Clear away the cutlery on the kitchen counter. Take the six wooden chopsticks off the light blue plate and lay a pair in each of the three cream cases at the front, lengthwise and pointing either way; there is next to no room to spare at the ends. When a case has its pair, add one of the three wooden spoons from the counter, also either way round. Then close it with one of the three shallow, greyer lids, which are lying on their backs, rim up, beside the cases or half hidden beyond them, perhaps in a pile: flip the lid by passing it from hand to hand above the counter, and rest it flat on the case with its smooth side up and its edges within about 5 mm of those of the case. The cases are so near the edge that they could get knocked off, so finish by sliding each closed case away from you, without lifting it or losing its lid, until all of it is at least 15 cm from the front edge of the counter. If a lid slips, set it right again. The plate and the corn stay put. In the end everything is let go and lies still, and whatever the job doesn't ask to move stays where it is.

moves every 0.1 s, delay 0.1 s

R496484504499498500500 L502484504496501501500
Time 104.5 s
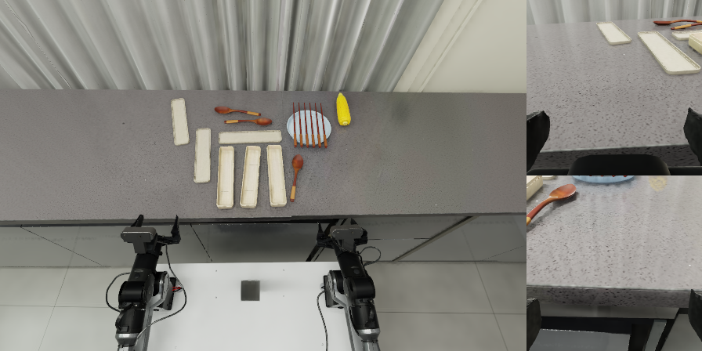C559 R559701330497538593600497504098 L426695332502523597600506497098

R493468508498496499500 L505468508492502502500
R489451516497495499500 L510444522489505503500
R487443521498494499500 L515425535490508502500
R490455520498495499500 L518425549491510500500
R494469516498497499500 L519431557491511499500
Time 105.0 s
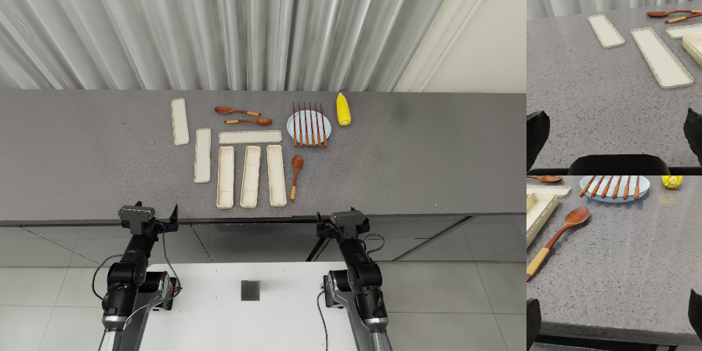C559 R556685335492541591599497511098 L429678340506539592599510489098

R493472520498497500500 L519443565492513499500
R490466526498496501500 L518449570494515497500
R486455541498494500500 L517458573497515496500
R483447553499492500500 L516464573498514495500
R482450564499491500500 L513483565497512494500
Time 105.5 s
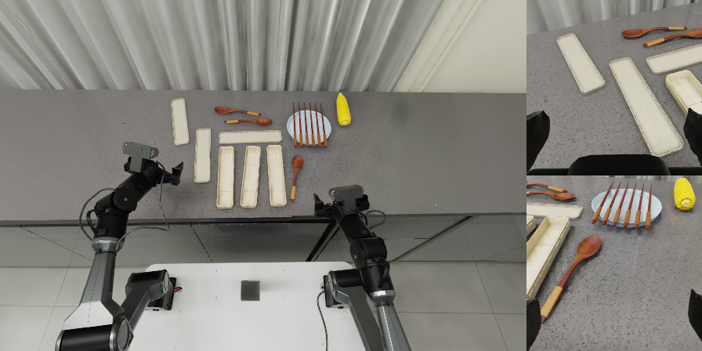C559 R551672347486546588598497517098 L434664370522552583595507470098

R483454569499492500500 L511500556494510493500
R484465571499493501500 L510497531497507494500
R485472571500493501500 L510488512500504494500
R487491562497494501500 L510478500504503495500
R490504553495496501500 L511474496505503495500
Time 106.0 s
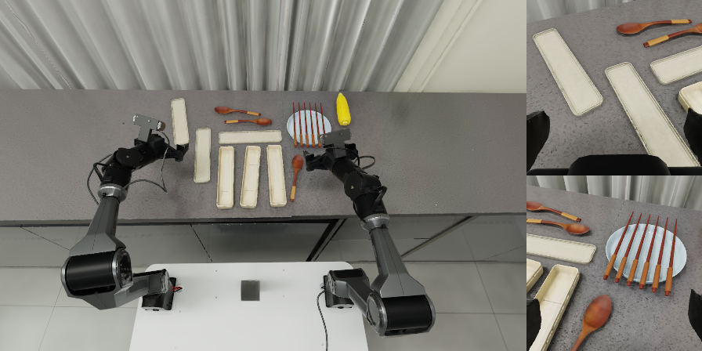C559 R544663378477552582596498528098 L434671385528559576593502464098

R495503530497498502500 L511474496505503495500
R497495511 L510474496505502495500
R498485499503499502500 L508478496504502496500
R499480495505500502500 L506484496503501497500
R500480495505500502500 L504491497
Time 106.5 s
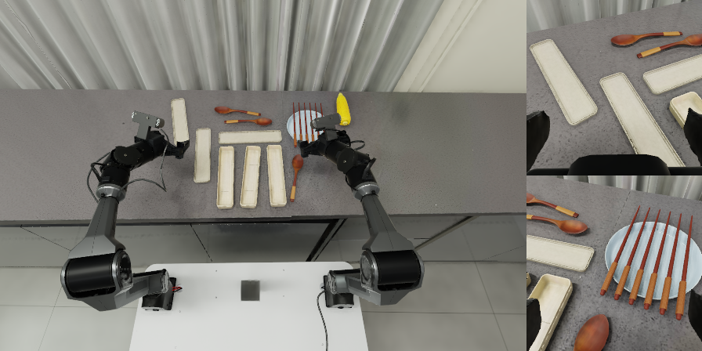C559 R543669387476557578595500530098 L436666384531555577593500462098

R500481494504500502500 L502496498
R500483495504500501500
R499487496503500501500
R499493497
R500498498
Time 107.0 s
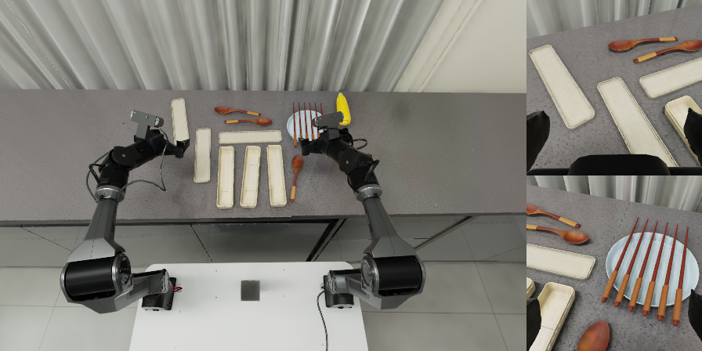C559 R543664386475554581595499530098 L436665384532555578593500462098

hold
hold
hold
hold
R496503512496500501500
R492506523492501502500
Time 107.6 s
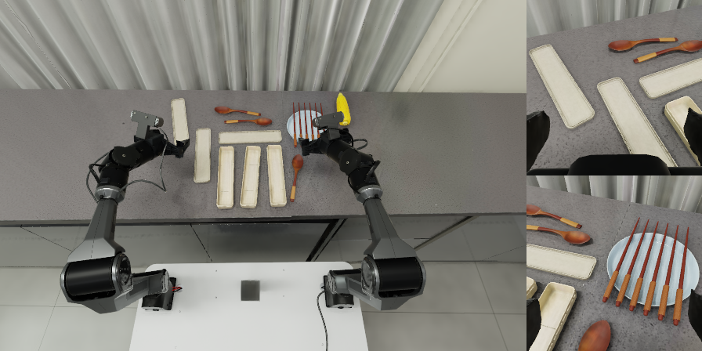C559 R543663386475554580595500530098 L436665384532555578593499463098

R488513540486504501500
R486521550481507500500
R488528555481512498460
R491531555482516497460
R495533551486520495460
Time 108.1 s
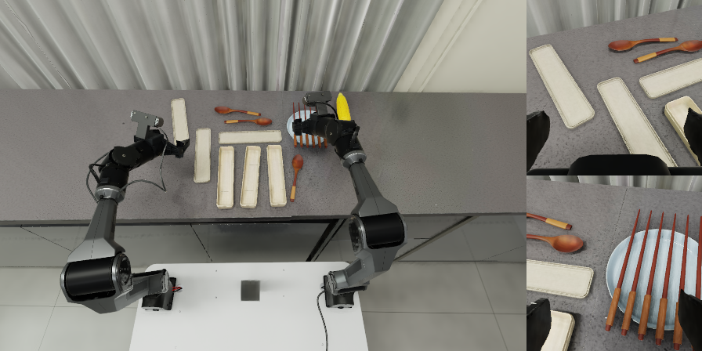C559 R537671406482570569598508518064 L436665384532555578593499463098

R500532548489522494475
R502537533492517493487
R504541521494511493500
R505525508497505494500
R504505503500502495500
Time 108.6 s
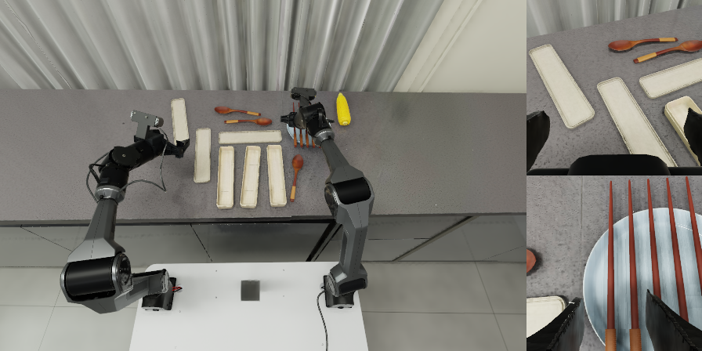C559 R536692420500582557600504495039 L436665384532555578593499463098

R504489500503500496500
R503484500504499496500
R504485499504499496500
R504485499504499496500
R503486498504499497500
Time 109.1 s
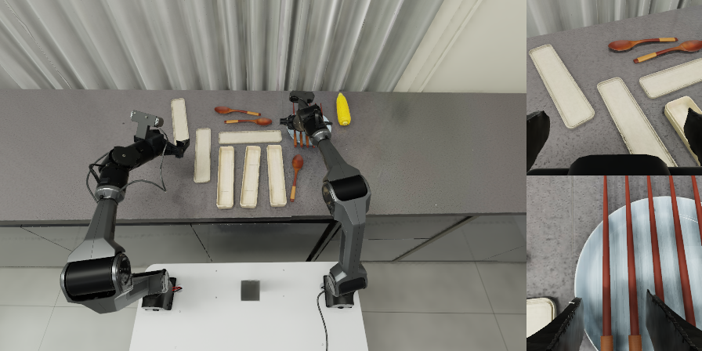C559 R537692420501582558600502495038 L436665384532555578593499463098

R502489498503500498500
R501495499
hold
R500503499
R500503499
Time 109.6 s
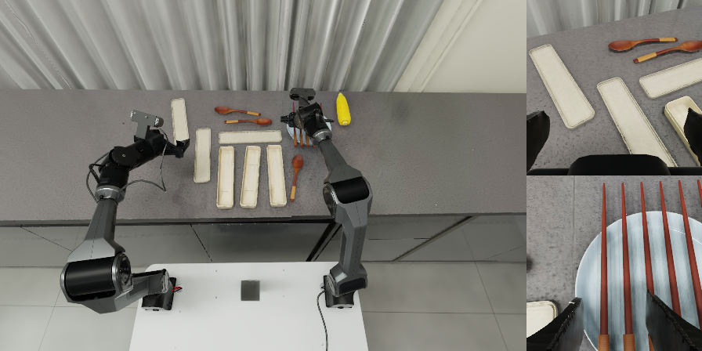C559 R537688420503580560600500495038 L436665384532555578593499463098

hold
hold
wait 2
R501510501
R503521502
R502525502
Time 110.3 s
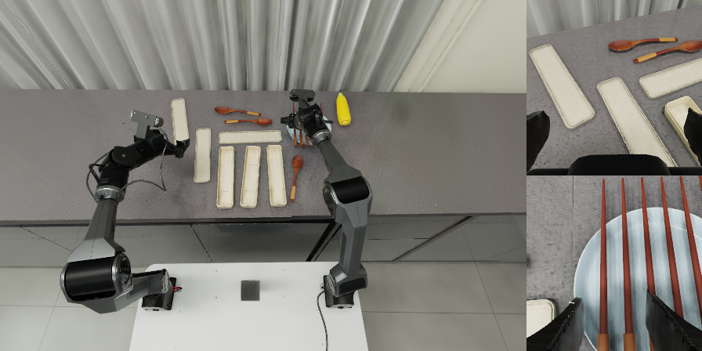C559 R537691420503580560600500495038 L436665384532555578593499463098

R502525502
R502522502
R502522502
R502516501
R503511501
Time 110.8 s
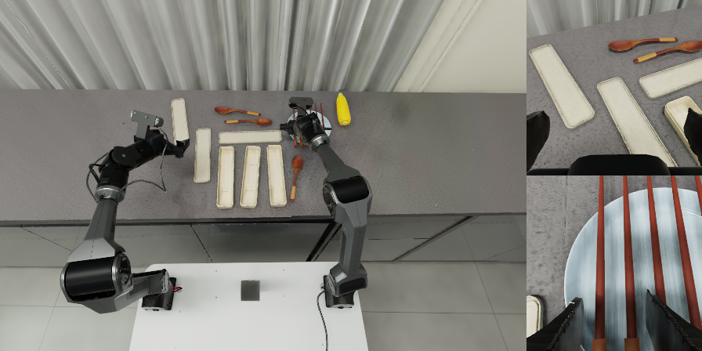C559 R537698420502579561600500496038 L436665384532555578593499463098

R503507501
R502506501
R502506501
R503506501
R503505501499500500492
R502503500499500500492
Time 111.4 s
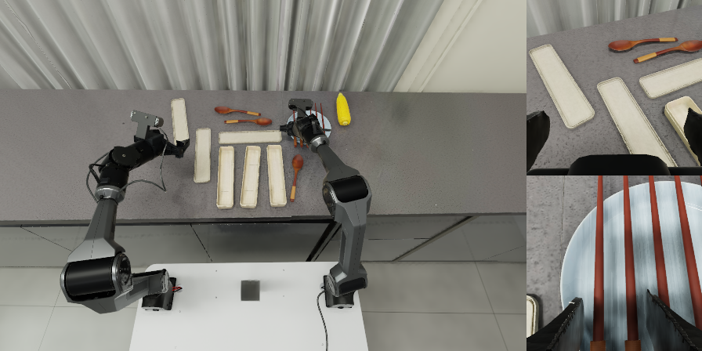C559 R537699420503580560600500495035 L436665384532555578593499463098

R501501500499500500488
R500501500499500501492
R500500500499500501489
R500499500500500500492
R499498500500500500490
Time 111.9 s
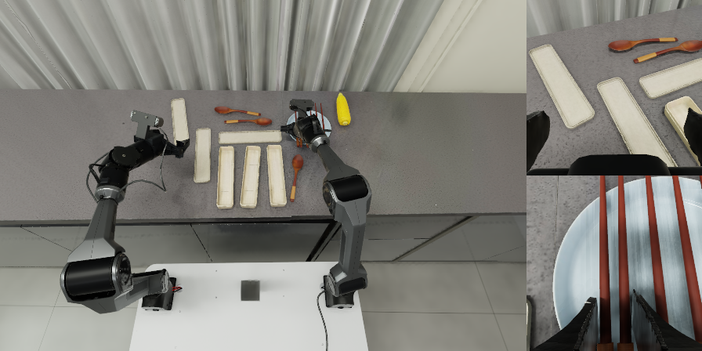C559 R538700420503580560600500495016 L436665384532555578593499463098

R499498500500500500493
R499499500500500500487
R499499500500500500488
R499487500500499500489
R499476499
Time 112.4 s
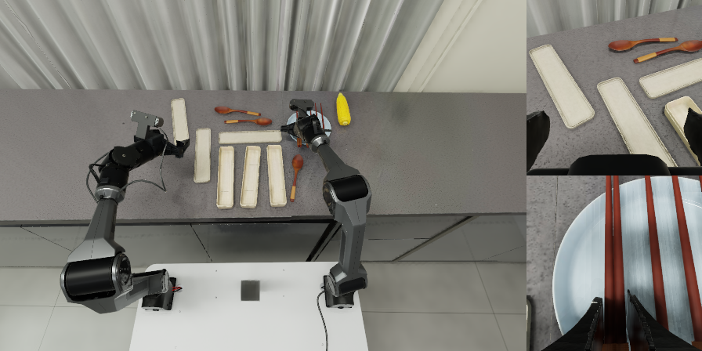C559 R538699420503580560600500495012 L436665384532555578593499463098

R499469499
R500467498
R500476498
R500485498
R501492498
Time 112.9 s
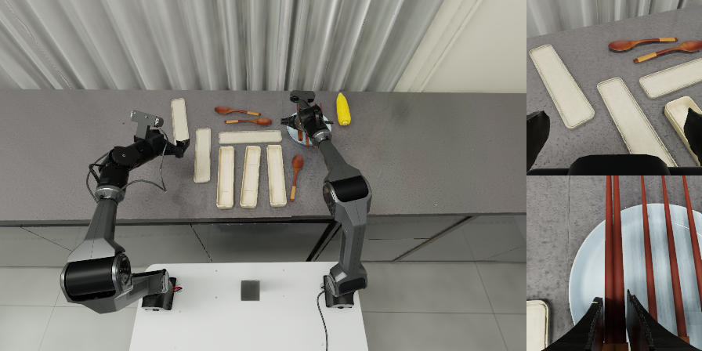C559 R538691421502581559600500496012 L436665384532555578593499463098

R501495499
R500494499
R501495499
R501496500
hold
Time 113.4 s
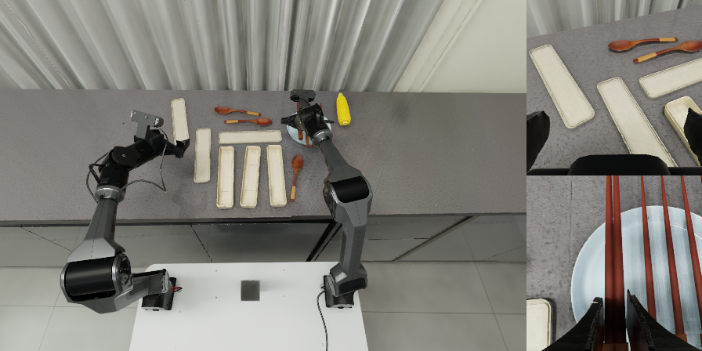C559 R538690420502580560600500496012 L436665384532555578593499463098

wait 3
R485500494
R470499487499499502490
R450500476498499502490
R436504467496497502490
R432508460495498501490
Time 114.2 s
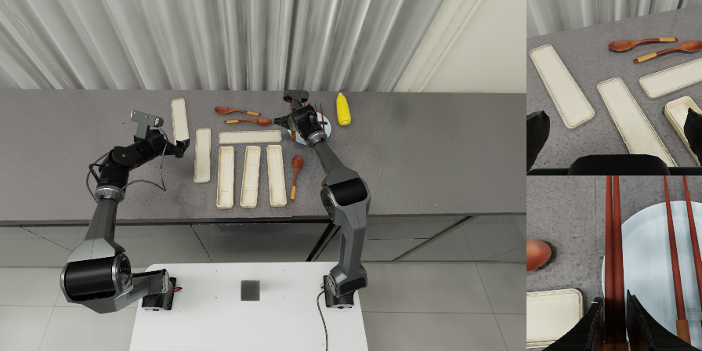C559 R528688416499580559600503497012 L436665384532554578593499463098

R434509456494498501490
R438510452495499500490
R442509450496500499490
R446509446497500498490
R448509444497500498490
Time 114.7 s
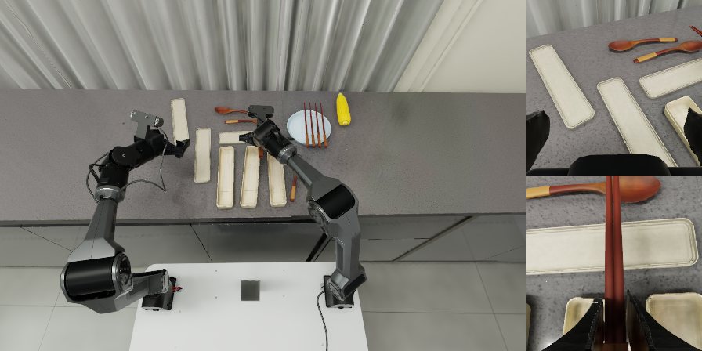C559 R496689396494583555600507501012 L436664384532554578593499463098

R453509441498500497490
R456509439499501496490
R461511438500501496490
R465511438500501495490
R479518455500502494490
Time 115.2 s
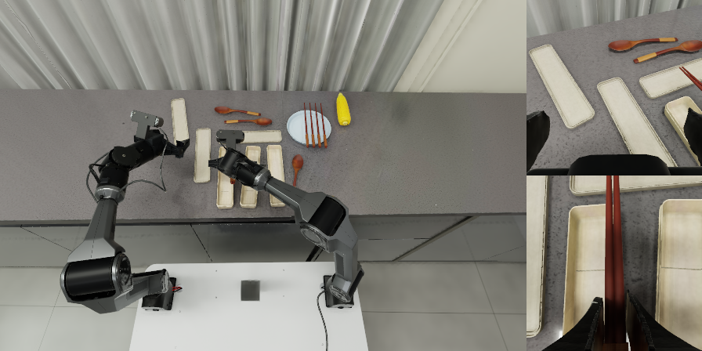C559 R475689370491584554600509503012 L436664384532554578593499463098

R490525471500503493490
R502523488500503493490
R508519498501503492490
R508515501501502492490
R507514501501501492490
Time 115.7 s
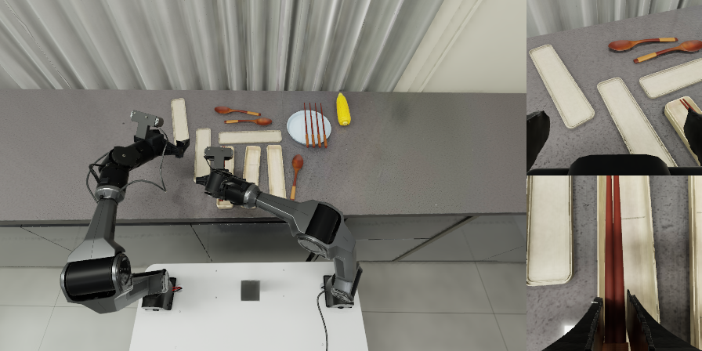C559 R471691362492584553600509501012 L436664384532554578593499463098

R508514501501501492490
R508513501501501492490
R507511501501501494490
R505507500500500496490
R503503500
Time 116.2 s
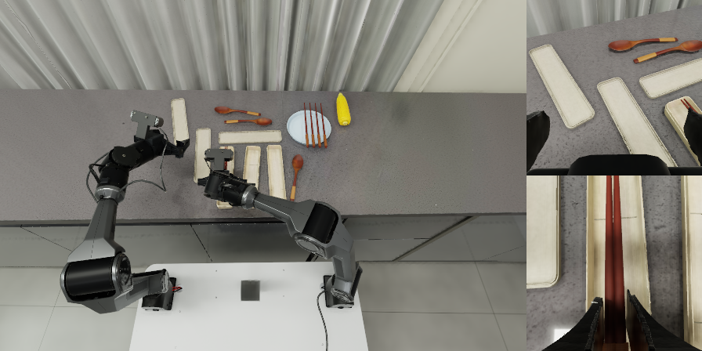C559 R473695363497584554600504501012 L436664384532554578593499463098

hold
hold
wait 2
R499509500501499500490
R498517500502499499490
R497515504
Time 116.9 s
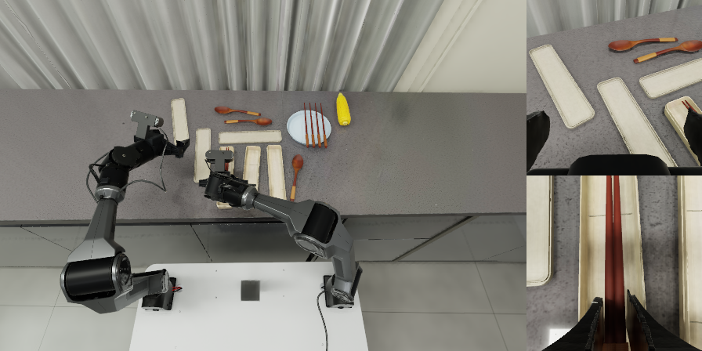C559 R474697363499584554600501501012 L436664384532554578593499463098

R496509508
R496504506502499502490
R496503503503499502490
R497505502504500502490
R497506501504500502490
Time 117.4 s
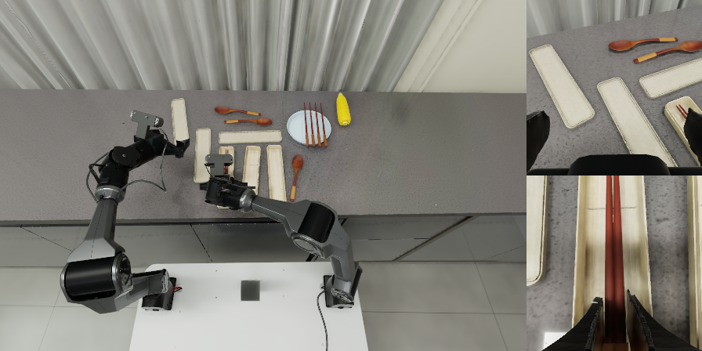C559 R473701364499583556600500502012 L436664384532554578593499463098

R497504501503500502490
R496501500
R497499500
R497499500
R498499501
